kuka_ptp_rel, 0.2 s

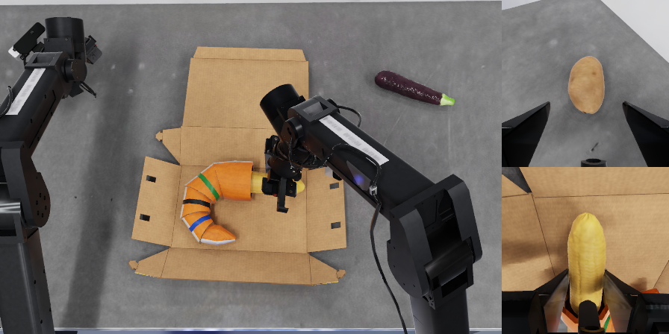R joints 31 125 99 -57 -14 125, 366 -33 42, 0 28 -96, -100 7 2, 37. L joints 3 137 116 -30 -26 -44, 599 396 70, 54 45 -71, 76 -62 19, 86. Camera -15 -15 848, 46 2 -89, 2 -100 -1

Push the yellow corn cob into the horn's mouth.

R: PTP_REL {A1 -1.16, A2 -1.36, A3 -4.17, A4 4.82, A5 -3.64, A6 -0.30}
R: GRIP(0.0)
L: GRIP(86.0)
